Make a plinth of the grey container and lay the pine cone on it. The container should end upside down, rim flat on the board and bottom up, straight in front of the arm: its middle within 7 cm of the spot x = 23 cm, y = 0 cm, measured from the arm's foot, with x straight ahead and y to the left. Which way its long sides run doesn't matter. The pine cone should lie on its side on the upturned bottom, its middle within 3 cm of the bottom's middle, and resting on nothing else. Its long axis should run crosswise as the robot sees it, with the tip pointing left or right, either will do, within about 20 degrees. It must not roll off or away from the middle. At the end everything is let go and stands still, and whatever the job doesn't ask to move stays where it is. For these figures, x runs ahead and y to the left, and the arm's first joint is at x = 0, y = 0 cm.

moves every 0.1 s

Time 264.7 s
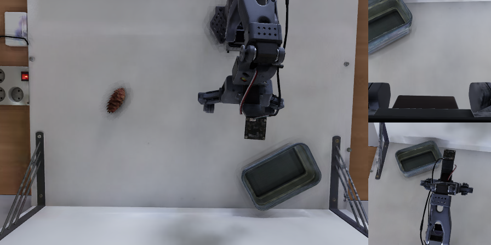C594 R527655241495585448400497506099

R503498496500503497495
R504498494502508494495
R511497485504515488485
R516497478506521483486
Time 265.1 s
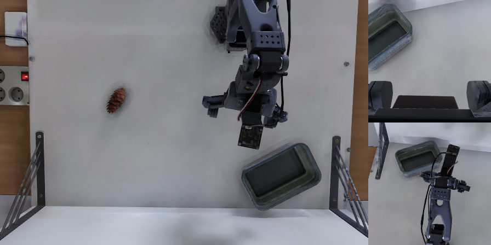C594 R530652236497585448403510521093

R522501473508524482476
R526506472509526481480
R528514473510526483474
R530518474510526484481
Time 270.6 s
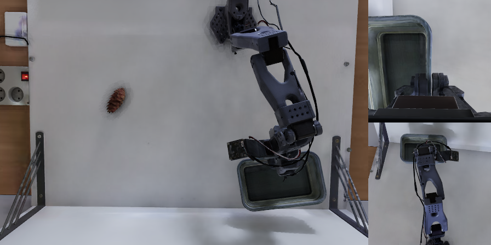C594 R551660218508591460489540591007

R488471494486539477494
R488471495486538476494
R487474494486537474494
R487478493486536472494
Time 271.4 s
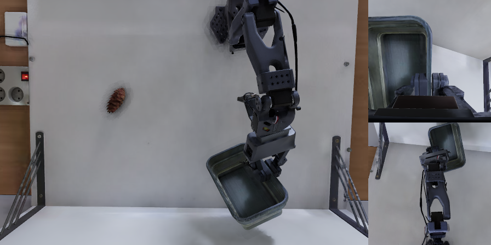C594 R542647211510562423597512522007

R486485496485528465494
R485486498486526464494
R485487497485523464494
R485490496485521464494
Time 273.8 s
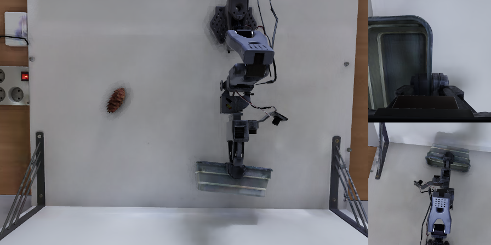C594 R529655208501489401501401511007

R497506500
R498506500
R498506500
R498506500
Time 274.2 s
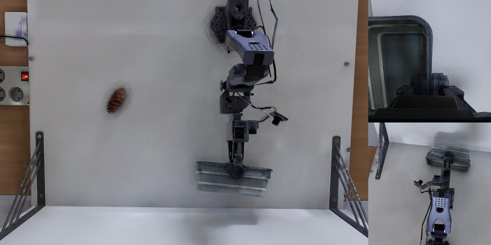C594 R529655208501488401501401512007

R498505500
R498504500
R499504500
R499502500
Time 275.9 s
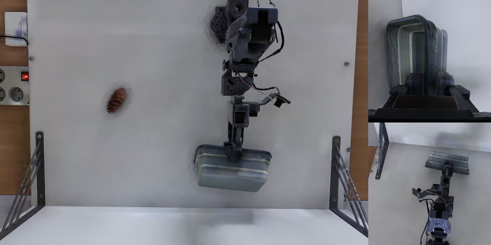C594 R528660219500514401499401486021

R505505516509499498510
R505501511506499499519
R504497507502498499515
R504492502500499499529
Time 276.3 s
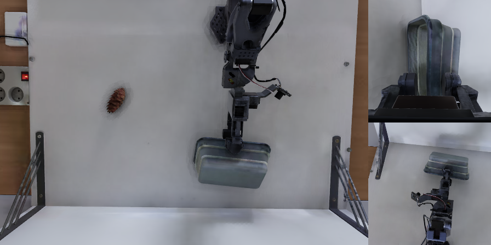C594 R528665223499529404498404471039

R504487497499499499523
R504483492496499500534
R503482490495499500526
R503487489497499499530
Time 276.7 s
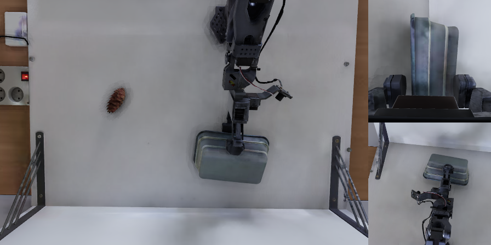C594 R528665223499536407498407464071

R503491488499499499521
R503498488503499499521
R503503489506499499514
R503505490508500498511
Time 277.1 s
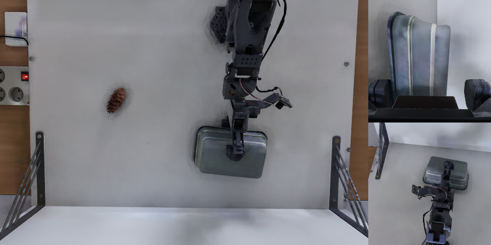C594 R528669220499548412497412452093

R503507490510500498507
R504505491511500498500
R504508495514500498500
R504507500515500499500
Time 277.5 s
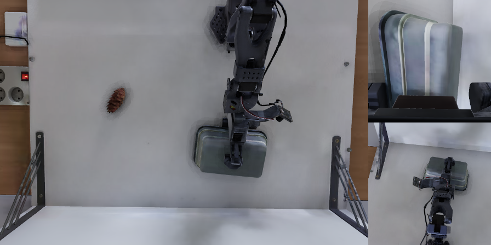C594 R528673218498565424494424435099

R505505503514500499500
R505503507510500499500
R505501508506499499500
R505498506503499499500
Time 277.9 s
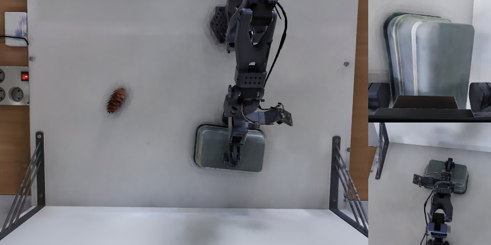C594 R528675221497576435493435424099

R505496504
R505495504
R505493504497498500500
R505493504497498500500
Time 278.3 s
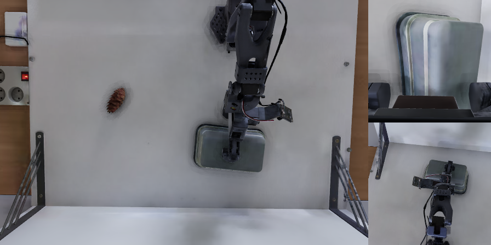C594 R528676225497579439492439421099

R506492503496498500500
R505492500495498500500
R505492497495498500500
R505492495495498500500
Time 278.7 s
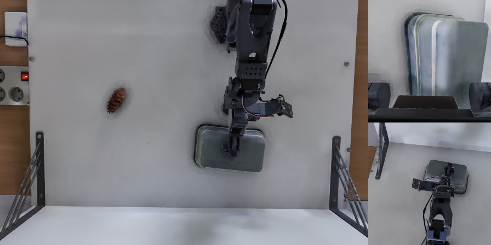C594 R528676227497580440492440420099

R505492494495498500500
R505492494495498500500
R505492495495498500500
R504494495496499500500
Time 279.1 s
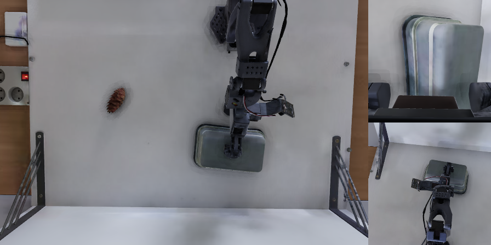C594 R529675227498579438493438422099

R502496496
R501498498
R501498499
hold
hold
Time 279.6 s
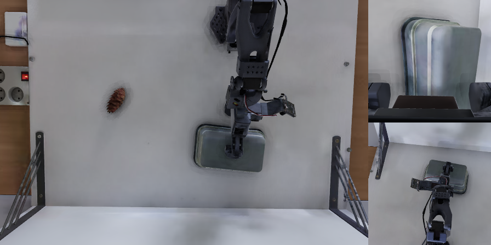C594 R529675226499578438493438422099

hold
hold
R500495499501500500500
R500490497
R500479497504500500500
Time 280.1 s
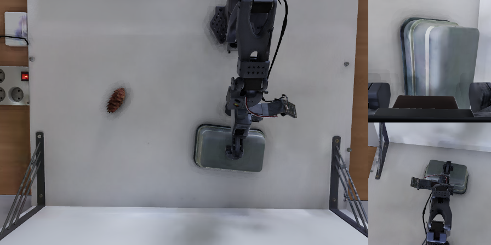C594 R529674227498579439493439421099

R500468497505501500500
R495464499504505499500
R489466502504510497500
R471476501503523493492
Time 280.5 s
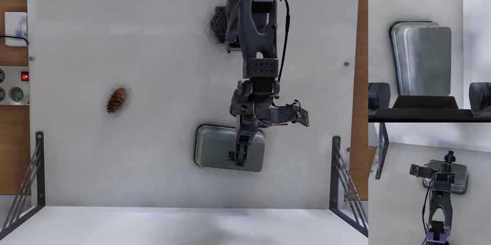C594 R527659226496583444483444419099

R454485499501535491492
R442496503501543488486
R437502506500547487487
R434507514499548487483
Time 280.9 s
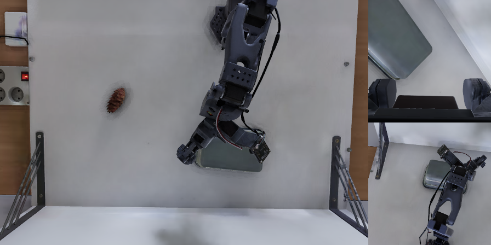C594 R508656226481584449438449441089

R435510519498547488488
R437514526496548488485
R439517531495547489489
R445519534494543491487
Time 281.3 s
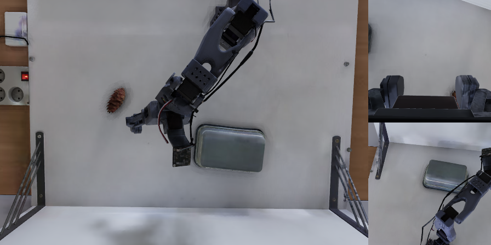C594 R481662236465586463407464504072

R450521537494541492491
R464517531496531493492
R476514524498521495495
R487505511498510499500
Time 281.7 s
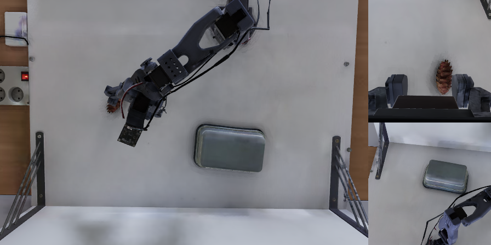C594 R469667246460587472413473540064

R494502506500504500500
R497502503
R497501503
R498502503
R497501503
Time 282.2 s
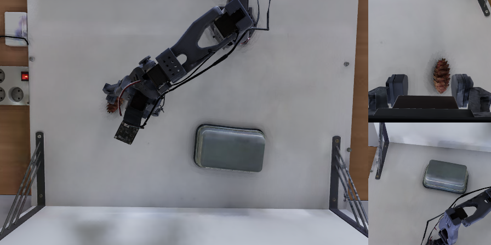C594 R468668246460587473413473542063

R498501502
hold
hold
hold
R497500500
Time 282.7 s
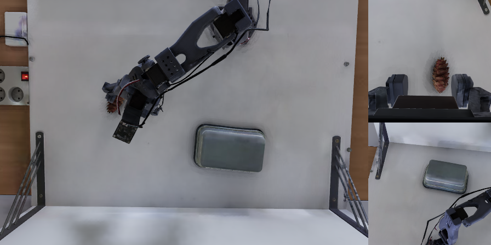C594 R468668247460587473414473543063

R495500499501501499500
R490501499502502497500
R487503500503503496500
R486507502503504495500
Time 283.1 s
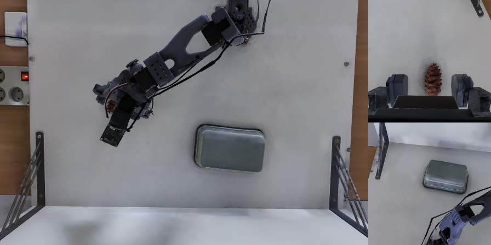C594 R462668246460588475414474545063

R487510503504503494500
R491514504504503494500
R494515504503502495500
R499511503502501496500
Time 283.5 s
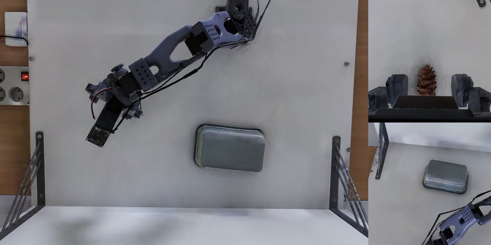C594 R458672246465591480415478547063

R501510502502501497500
R502510501502500497500
R502510501502500497500
R501507501
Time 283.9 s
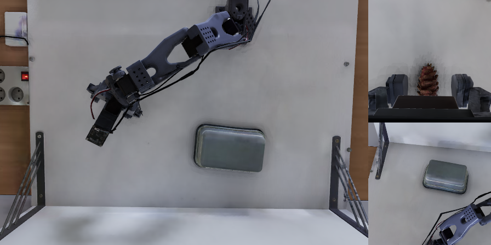C594 R458675247467593481414479547063

R501506501
R502507501501500498500
R502508500
R501506500501500498460
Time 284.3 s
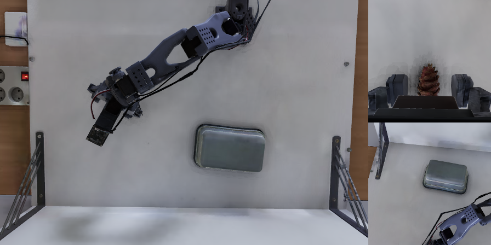C594 R458677247468593482414480547060

R501503501501500499460
R502503501501500499460
R502501501501500499460
R501500501501500499468
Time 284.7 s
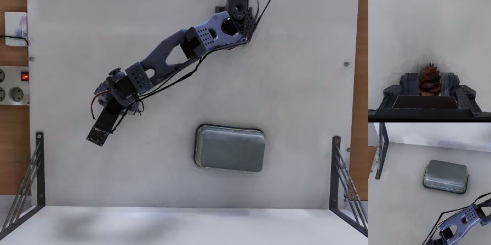C594 R458678247469593482414480547032

R501500500500500499468
R501501500500500499468
R501500501
hold
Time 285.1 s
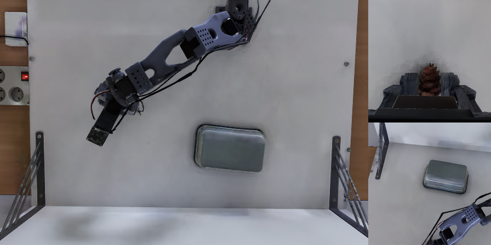C594 R458678247469593482414480547032

hold
hold
hold
R500494499499500501490
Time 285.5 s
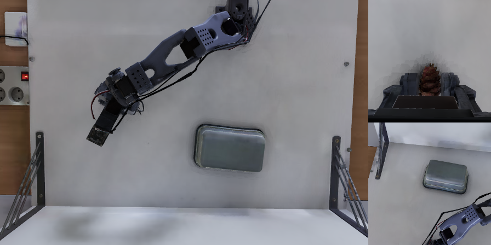C594 R459678247469594483414480547032

R500488499498499503490
R505478493499494505490
R509468485498488508490
R522469472501476508490
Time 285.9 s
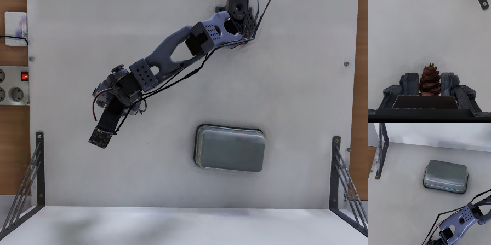C594 R460670245465591478411475539032

R534474461503467507490
R543478459505462507490
R546479460505460507490
R552482463505458507490
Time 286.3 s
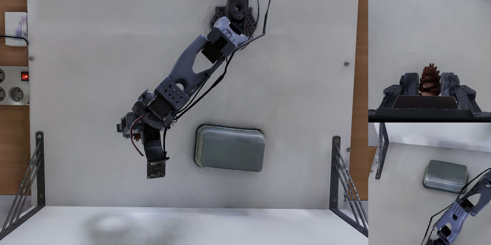C594 R475663232471591472405468494032

R555485466505458508490
R557484472504457508490
R560489477505457507490
R562490482505456508490
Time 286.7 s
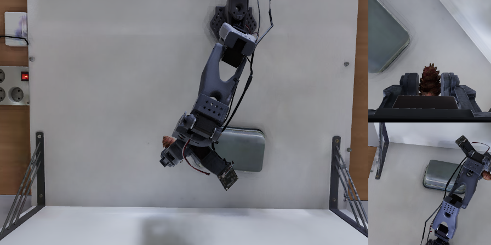C594 R497658221480591464429461441032

R563492487504455508490
R563496494504456508490
R561498499504457508490
R550502502504464506490
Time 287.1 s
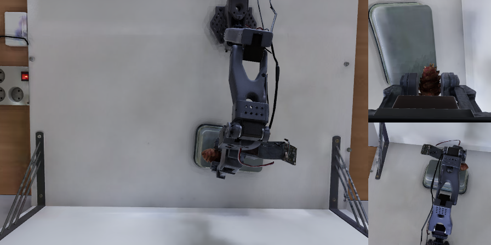C594 R523657218494592462487462409032

R540505504504472505490
R522509503505484502490
R511510501504493501490
R505509501504497500490
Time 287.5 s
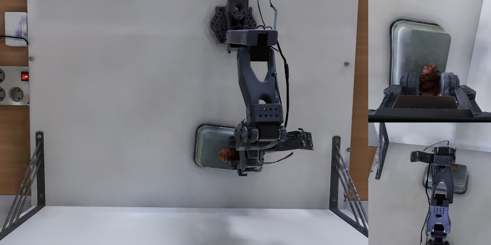C594 R530660220497594467505468406032

R504507500503497500490
R504503500
R504501500
R504500500
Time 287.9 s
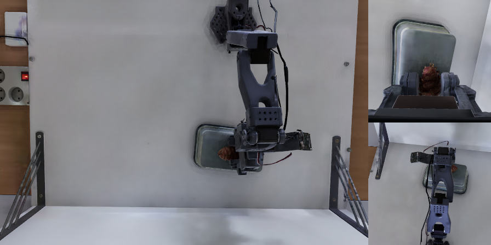C594 R530662220497595470506470405032

R504500499
R504499499
R503499499
R502499499
hold
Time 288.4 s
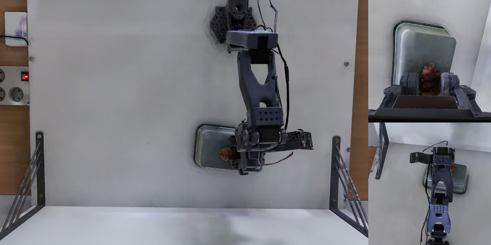C594 R531662220498595470507470405032

hold
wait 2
R500499500500500500514
hold
R500498499499500500514
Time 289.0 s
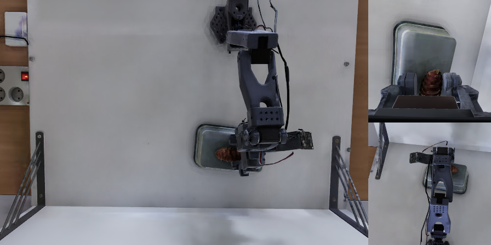C594 R531662220498595470507470405040

R500497500499500500509
R500490501497500500511
R500483501494500500508
R502475506491499500507
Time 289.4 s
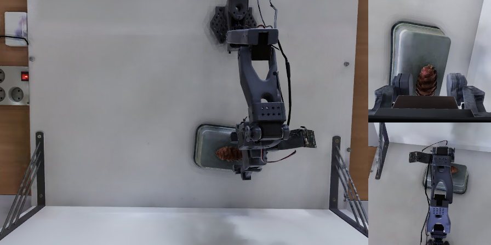C594 R531658220498593464507464407050

R505470511488498500500
R509471521487496499500
R511474527488494499500
R511480528487494499500
